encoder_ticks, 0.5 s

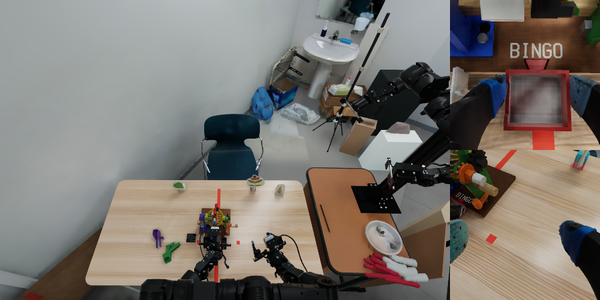R joints -3 88 -58 108 66 -5 32, 253 -225 195, 81 41 -43, 45 -89 0, 75. L joints -8 6 38 57 -15 33 16, 317 -10 23, 71 -4 -70, -5 -100 1, 52. Camera -68 -62 1273, 62 0 -78, -1 -100 -1
2018,3053,1388,3273,2795,1991,2414,75,1960,2111,2476,2699,1877,2419,2225,52

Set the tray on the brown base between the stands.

2018,3053,1388,3273,2795,1991,2414,75,1956,2118,2473,2682,1873,2420,2211,17
